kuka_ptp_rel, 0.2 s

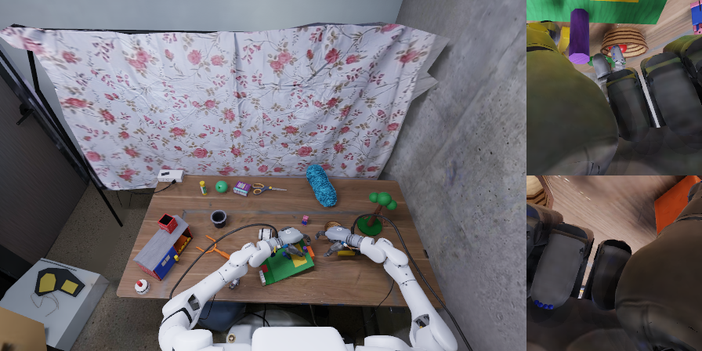R joints -46 -56 -18 -88 -24 33 28, 516 -227 73, -6 25 -97, -96 -27 -1, 77, tips -68 -125 231, -66 -215 231, -26 -142 131, -7 -150 124, 12 -154 121. L joints 26 32 58 -94 33 -7 -5, 496 -137 98, -3 -51 -86, 88 -43 22, 39, tips -56 140 228, -56 190 228, -20 146 129, -1 149 124, 18 153 119. Camera -65 66 1251, 66 -1 -75, 0 -100 0

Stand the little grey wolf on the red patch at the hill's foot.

R: GRIP(80.4)
L: PTP_REL {A1 0.05, A2 0.03, A3 -0.01, A4 -0.05, A5 0.00, A6 0.02, A7 0.04}
L: GRIP(41.9)
